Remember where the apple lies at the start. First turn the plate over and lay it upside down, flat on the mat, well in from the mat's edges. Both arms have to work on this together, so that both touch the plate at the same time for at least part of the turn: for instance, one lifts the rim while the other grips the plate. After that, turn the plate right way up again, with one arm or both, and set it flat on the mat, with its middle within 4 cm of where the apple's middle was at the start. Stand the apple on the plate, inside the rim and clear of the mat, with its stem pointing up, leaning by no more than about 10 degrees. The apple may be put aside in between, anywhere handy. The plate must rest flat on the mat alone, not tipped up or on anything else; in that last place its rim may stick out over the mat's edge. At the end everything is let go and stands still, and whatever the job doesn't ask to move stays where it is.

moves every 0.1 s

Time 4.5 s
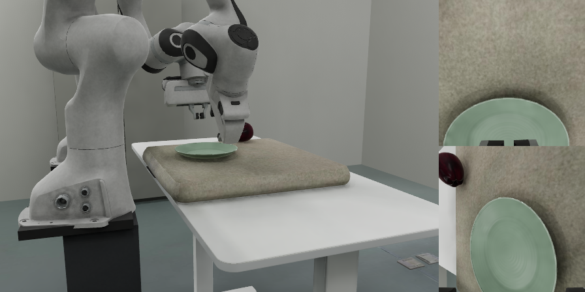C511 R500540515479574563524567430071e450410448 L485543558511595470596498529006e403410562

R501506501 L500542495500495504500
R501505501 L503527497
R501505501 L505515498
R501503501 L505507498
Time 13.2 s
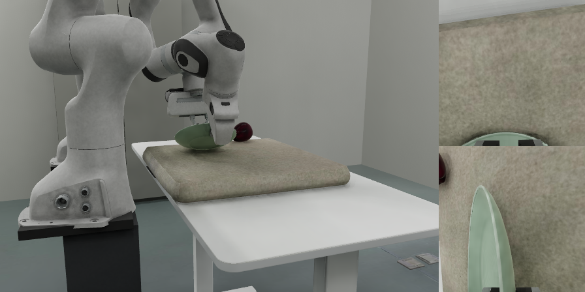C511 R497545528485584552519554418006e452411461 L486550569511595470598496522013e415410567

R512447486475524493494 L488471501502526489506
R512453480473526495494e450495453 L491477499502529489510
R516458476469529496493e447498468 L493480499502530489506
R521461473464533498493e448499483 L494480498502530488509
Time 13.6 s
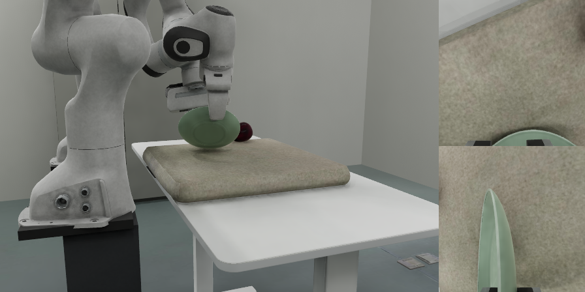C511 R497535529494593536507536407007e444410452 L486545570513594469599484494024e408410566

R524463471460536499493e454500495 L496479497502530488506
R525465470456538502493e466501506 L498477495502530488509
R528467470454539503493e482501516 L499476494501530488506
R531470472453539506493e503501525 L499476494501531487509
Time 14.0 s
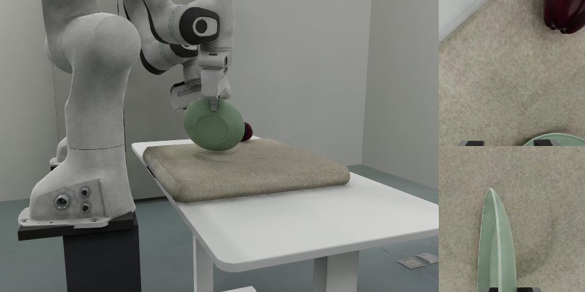C511 R499529526496600507482506402007e438410451 L489542570514593467590474465033e406410567

R533473475454538508493e524502532 L499477495501531487506
R533480480459535512493 L498477495501531487509
R531491489466531516493 L498477495501530488506
R528504494472528520494 L498477494501530488510e470501497
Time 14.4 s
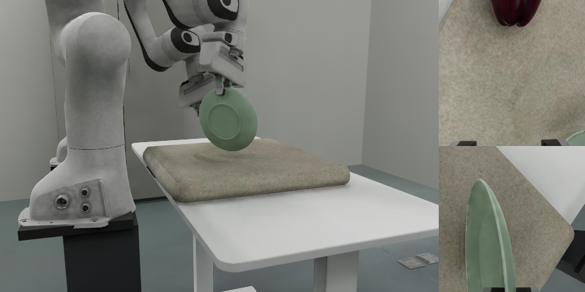C511 R504520520485594470451467420005e443411458 L491538570516592463572464440043e404410567

R526512496474527523495 L498477494501530488506e471501497
R524516495475526526495 L497477494502531488509
R524516495476526528495 L497477497502531488506
R524519494479524528495 L495478498502526489507
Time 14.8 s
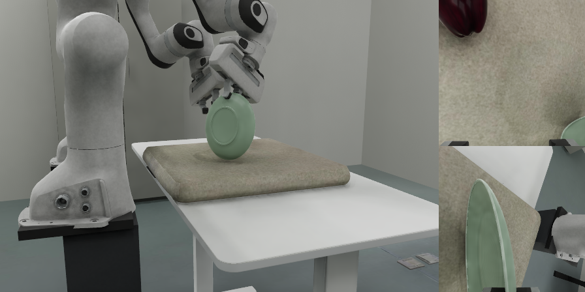C511 R508524519459579455442439446005e462415468 L494535568515591460546458422053e403410568

R522521495482524528495 L494480499501522491500
R517520497488520525495 L491483498501515494500
R512519498492517522494 L490486497500509497500
R506523496495512517494 L489488497500505499500
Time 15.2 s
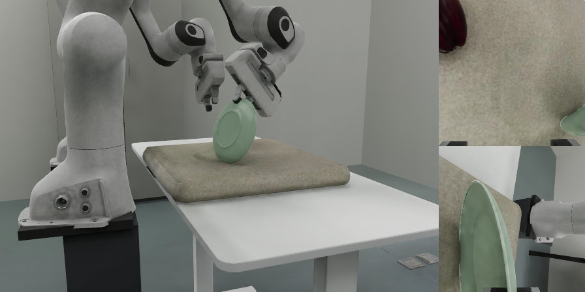C511 R513526519439564453445424465006e478423474 L495533569515590459532456416055e403410568

R501525495498508513494 L488488497500503500500
R497527493499506510494 L488489497
R494528492500505509494 L488489497
R493527491500505510494 L489489498
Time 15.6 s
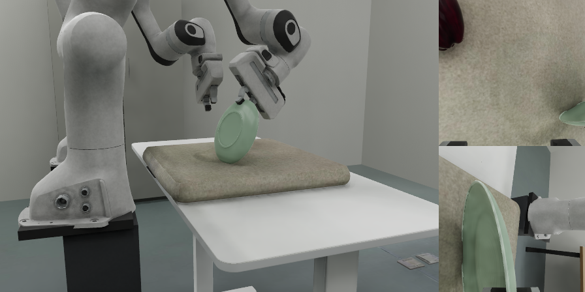C511 R515527520437563454446422468006e481425475 L494533568513590458530456415055e402410568

R493527491500504510494 L491490498
R493527491500504510494 L494491498
R493527490500504510494 L498492499
R492526490500504510494 L500494499
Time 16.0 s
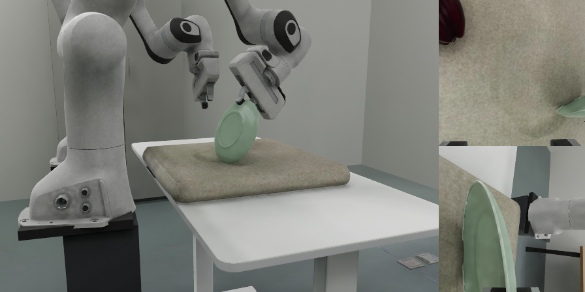C511 R515527520437563454446422468005e481425475 L492531568514590459530456415055e397410568

R492526490500504510494 L502498499
R492526490500504510494 L502500499
R492526490500504510494 L502502500
R492526490500504510494 L502503500
R492526490500504510494 L502503501
R492526490500504510494 L502503501
R492526490500504510494 L502503501
R492526490500504510494 L502503501
R492526490500504510494 L502503501
R492526490500504510494 L502503501
R500500500500500500494 L500500500
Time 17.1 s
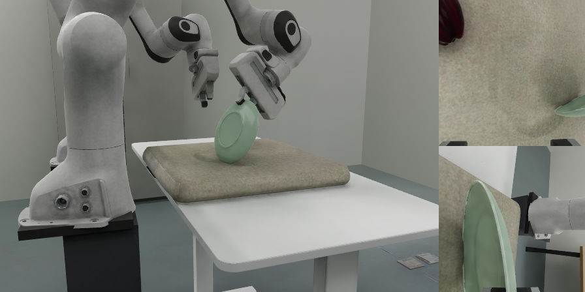C511 R515527520437563454446422468005e481425475 L492530568514590459530456415055e395410567

hold
hold
R500501496
R501500494
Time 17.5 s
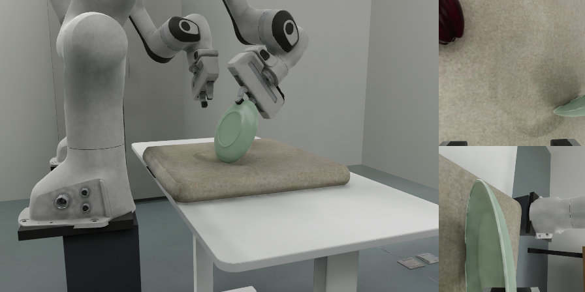C511 R515527522438563453444423469005e481425476 L491530568514590459530456415055e395410567

R502500494
R502501494
R501500494
R501500495
R499500496
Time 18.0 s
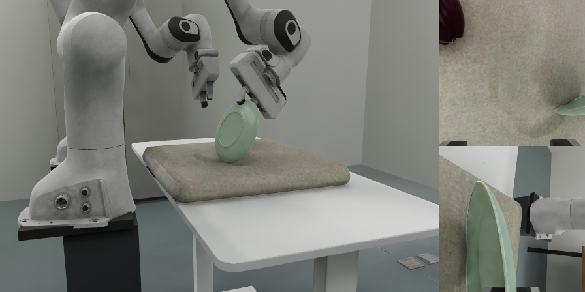C511 R516527520438563454445423468005e481425475 L492530568514590459530456415055e395410567

R498500498
R497500500
R497500500
R497501501
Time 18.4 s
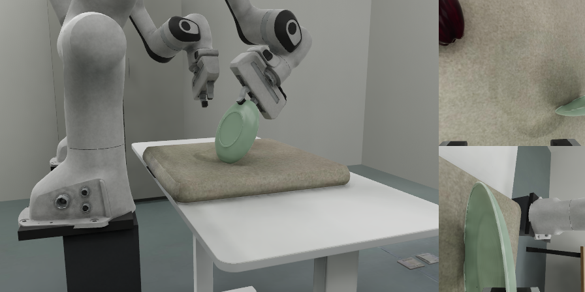C511 R515527520437563454446422468005e481425475 L492530568514590459530456415055e395410567

R498501501
R498501501
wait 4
R502501500501501501494
R505501500503502503494
R508502500503503505508
R512503500503503508500
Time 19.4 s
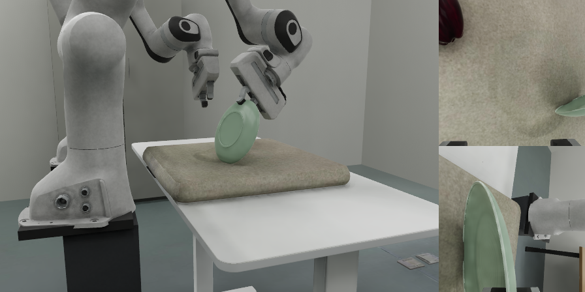C511 R516527519436562455447422467005e482426475 L492530568514590459530456415055e395410567

R513503500502503508514
R514503502501503508512
R514503505501503507523
R514503507500503506514
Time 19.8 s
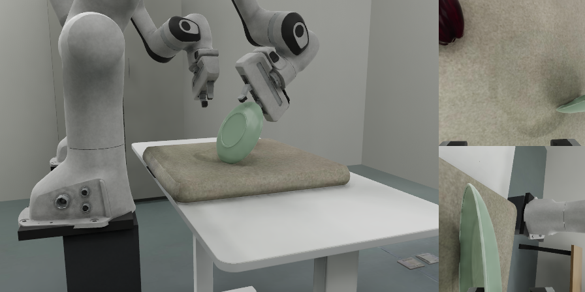C511 R517527518432558455451419468028e484428475 L492530568514590459530456415055e395410567

R514506509500503504524
R514508510501502503515
R515512511501502502524
R516514511501502502515
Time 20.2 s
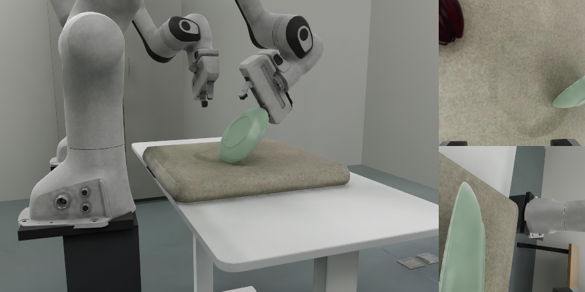C511 R520529520431557455453418468059e487430476 L492530568514590459530456415055e395410567

R516515511500502502524
R517517511500502501514
R515513508500501501509
R514513508
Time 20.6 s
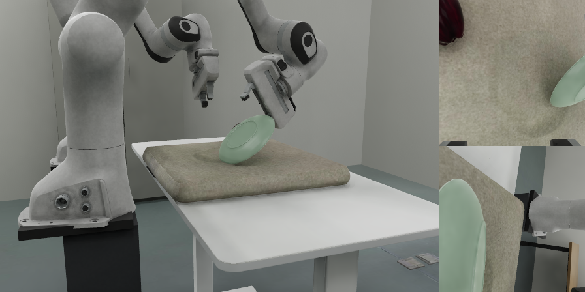C511 R522532521430557457454418468078e491434477 L492530568514590459530456415055e395410567

R513512507
R513512506
R513512506
R513512506
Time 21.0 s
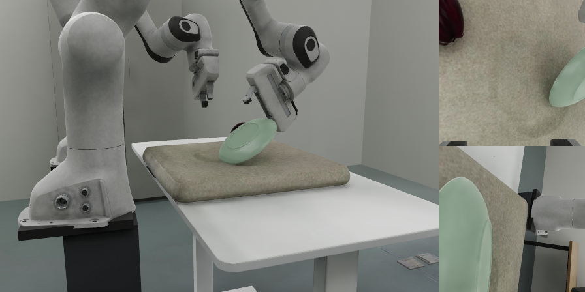C511 R523534523429556457454417468078e493436478 L492530568514590459530456415055e395410567

R513512506
R512511505
R511509504
R510507504
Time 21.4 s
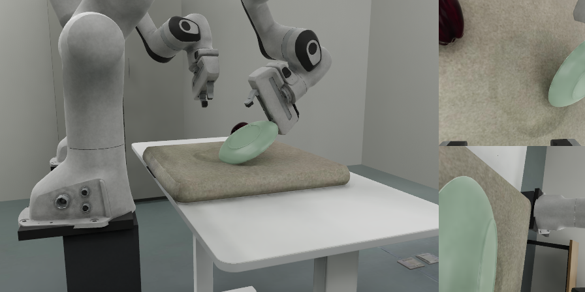C511 R525536523428556458455417468078e494438479 L492530568514590459530456415055e395410567

R509505503
R508504502
R508504502
R508504502
R508503502
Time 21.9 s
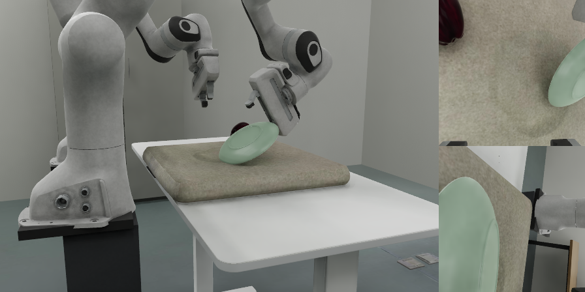C511 R525537524429556458454417468078e495438480 L492530568514590459530456415055e395410567

R506502502
R504500502
R502499501
R501498500
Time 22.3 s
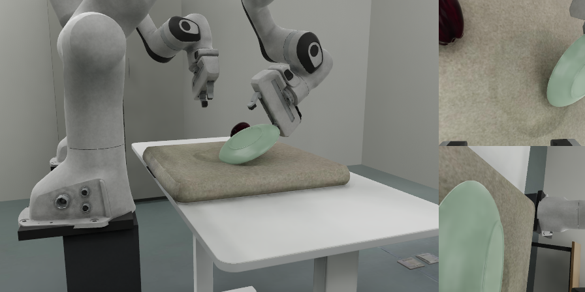C511 R527538524430556456453417468078e495440481 L492530568514590459530456415055e395410567

R500498499
R499498499
hold
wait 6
R505512503502501498500
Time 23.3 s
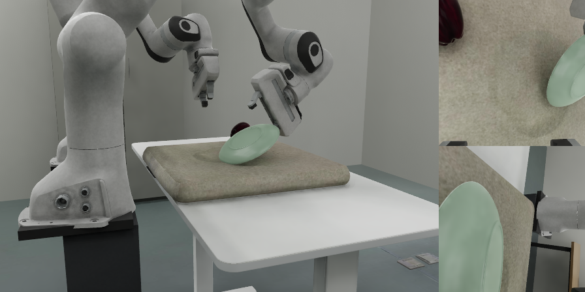C511 R527538524430556456454417468078e495440481 L492530568514590459530456415055e395410567

R511525506503501495500
R514535508505501492500
R516542509506500489500
R512541508508500488500
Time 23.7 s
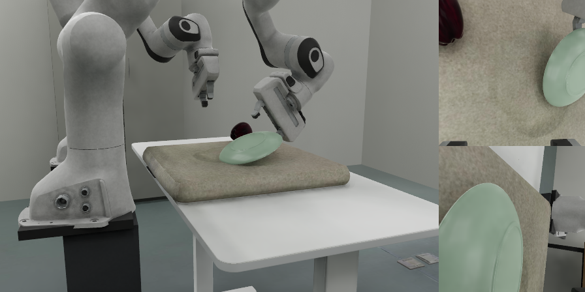C511 R531545526434563459448422465078e496441481 L492530568514590459530456415055e395410567

R508537506508500486500
R504530501509496486500
R502523497510492485500
R504513492511480486500
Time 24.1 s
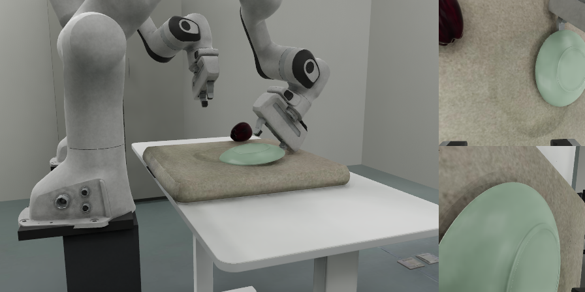C511 R533556528443573462441432457078e496442482 L492530568514590459530456415055e395410567

R506505489512470486500
R512503487513459487500
R515504487514452488500
R519504489515448491500
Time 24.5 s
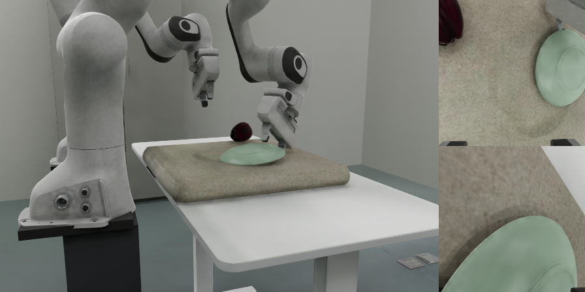C511 R537557524468582453457443430077e492437481 L492530568514590459530456415055e395410567

R520504491516447493500
R521505495519446495500
R522505499522446497500
R522506502524446500500
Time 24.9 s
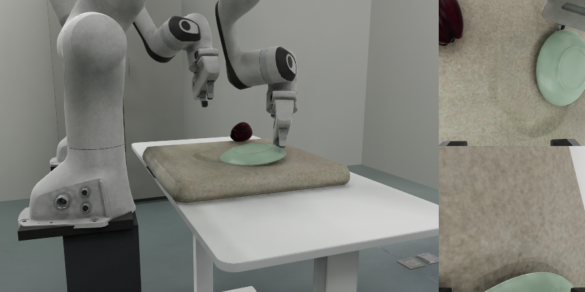C511 R545559523497590457501457410077e489432478 L492530568514590459530456415055e395410567

R522507505525446502500
R520506509523447505500
R517506512521448507500e509499479
R515504514517454507500e512503482
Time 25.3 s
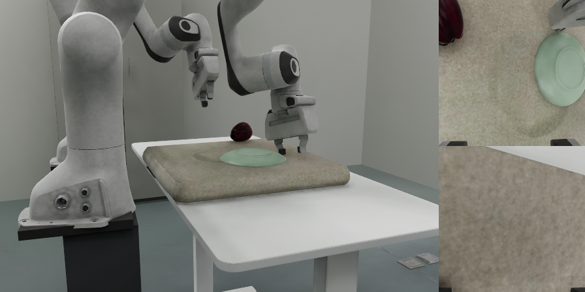C511 R552561525509597478551477417077e490431472 L492530568514590459530456415055e395410567

R512505515514459507500
R509506517511471506500
R509507518509480506500
R508508516507489504500
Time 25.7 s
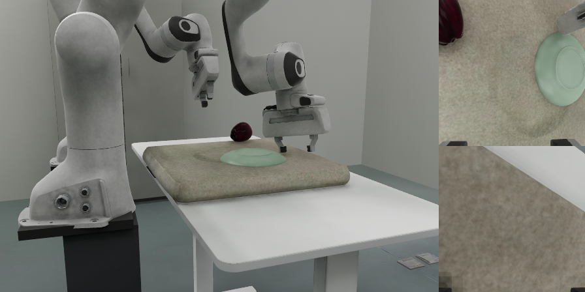C511 R556560527509599487575485436077e492432469 L492530568514590459530456415055e395410567

R506508514506495503500
R503508511506498503500
R501507508505499503500
R500506507505500503500
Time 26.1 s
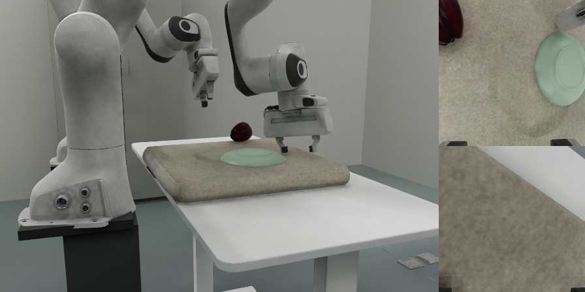C511 R557561529509599489578486439077e494433469 L492530568514590459530456415055e395410567

R500506507505500503500
R500505506505500502500
R501504504504500501500
R500503502
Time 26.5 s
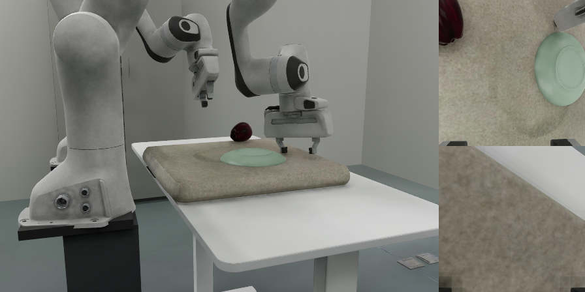C511 R557562530507599493578490438077e495434468 L492530568514590459530456415055e395410567

hold
hold
R499498501
hold
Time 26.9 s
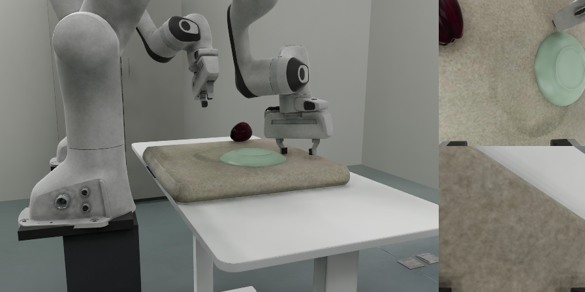C511 R557563530507600494578491438077e496434468 L492530568514590459530456415055e395410567

hold
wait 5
R501487500
R503476501
R499465495502504502500 L506506494
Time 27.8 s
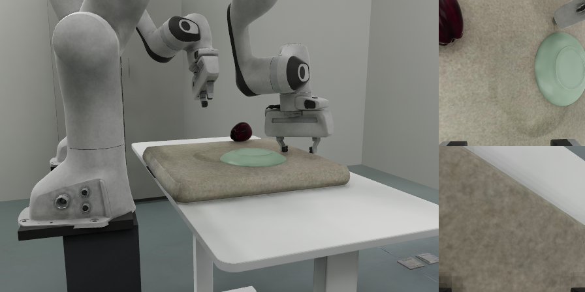C511 R557561532506600495578492437077e495433468 L492530568514590459530456415055e396410567

R493457487503507504500 L513512488
R482461473507512506500 L525522477
R470469460510515508500 L537531467
R460478450512518510500 L546541461
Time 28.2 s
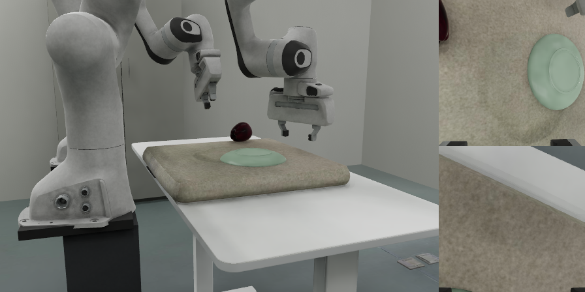C511 R555550528498600505569505428077e489427462 L495531562516590458529455415055e400410567

R455484446513519510500 L552548459
R454487446514520509500 L554552459
R453488447513520508500 L555554460
R454488447512520508500 L550550465
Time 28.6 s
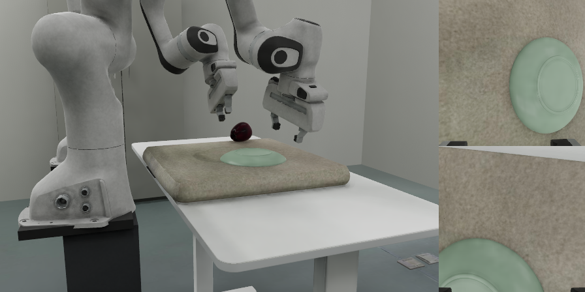C511 R545546516487596525551528418077e480420453 L507541551515590458529456415055e420411566

R454488447511520508500 L544545470
R460490452508518507500 L531534480
R464491457505515506500 L521525488
R474494470501509504500 L513518494
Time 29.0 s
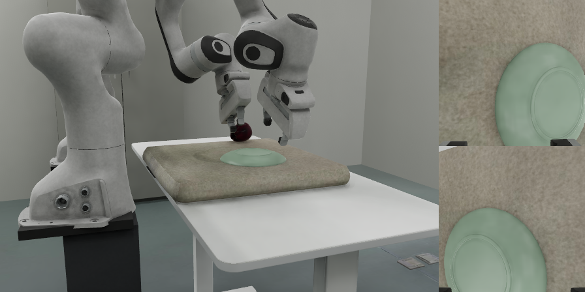C511 R536544504486590541532543416077e468415452 L514547546513590458529456415055e433415565

R482496481498504502500 L509513496
R487498490497501501500 L508512497
R490499494 L507512497
R491500494 L506512497
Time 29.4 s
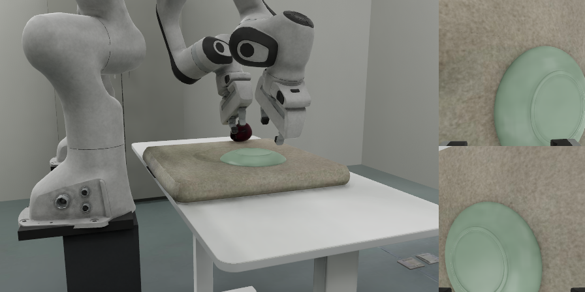C511 R534543502486590541530543415077e464413454 L515548546514590458530456415055e435416564

R491500493 L505511497
R492500493 L504508498
R495499494 L503504499
R497499496
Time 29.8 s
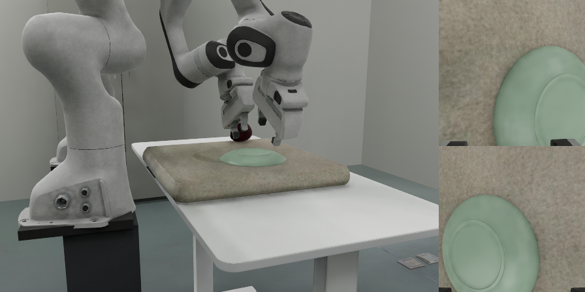C511 R532543500485591540530542414077e462413455 L517551545514590459530457415055e438417564

L500497501
L499496501
L498496501
R501500502 L498496501
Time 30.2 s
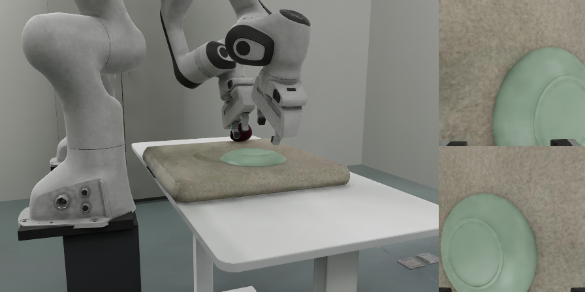C511 R532543500486591539530541414077e461413456 L517551545514590459530457415055e438417564

R501501502 L498496501
R501501502 L498496501
R501501502 L498496501
R501501502 L498496501
R501501502 L497496501
R501501502 L497497500
R501501502 L496499500
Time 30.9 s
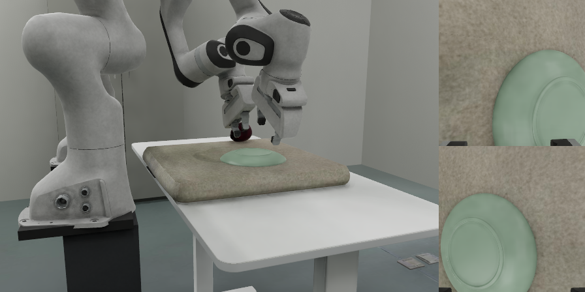C511 R532543500486591539530541414077e461413456 L517550545515590459530456415055e438417564

R501501502 L496500500
R501501502 L497500500
R501501502
R501501502
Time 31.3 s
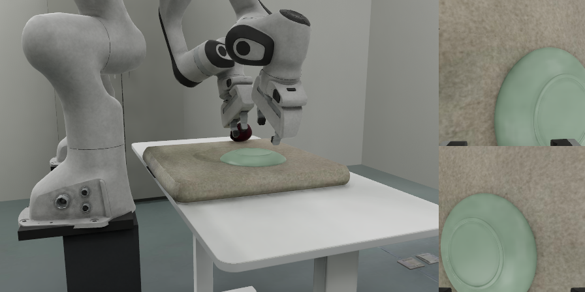C511 R532543500486591539530541414077e461413456 L516550545515590459530457415055e437417564

R501501502
R501501501
R501501501 L501504497
R502500501 L502508495
R502500501 L503514491
R502500501 L504520489
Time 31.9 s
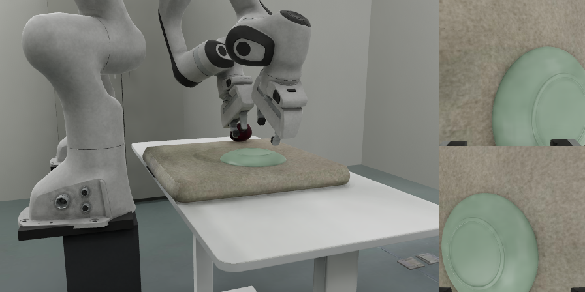C511 R532543500485591539530542414077e461413456 L516551544515590458530456416055e437417564

L505521490
L507524490
L510524492
L511523492
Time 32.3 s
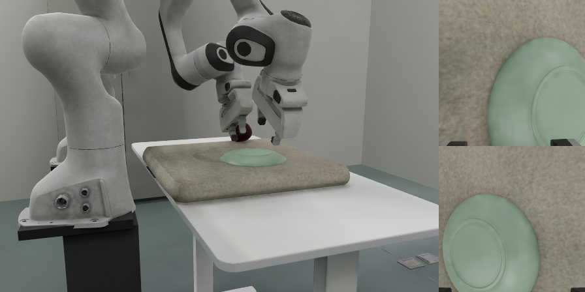C511 R532543501485591540530542415077e462413456 L515553542514589457530455416055e440418563

L512523492
L512520493
L512519493
L512519493
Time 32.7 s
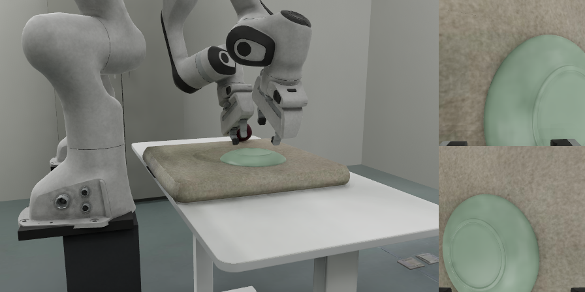C511 R532543501485591540530542414077e462413456 L516556541514589457530455416055e442419562

L511517493
L511516493
L510515494
L510513496
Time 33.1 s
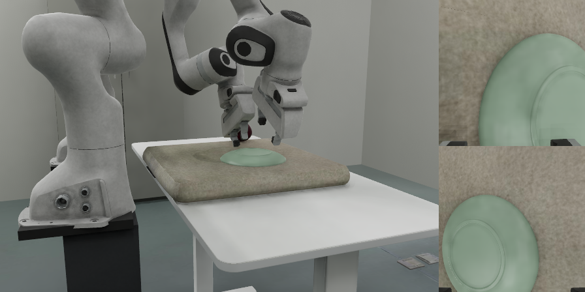C511 R532543500486591540530542414077e462413456 L516557540514589457530455416055e444420562

L509513497
L509512497
L509512497
L507512497
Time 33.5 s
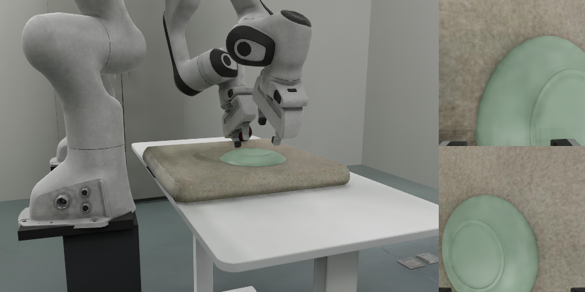C511 R532543500486591540530542414077e462413456 L518558539514590458530456415055e445421562

L505510498
L503507500
L501502501
L500498501
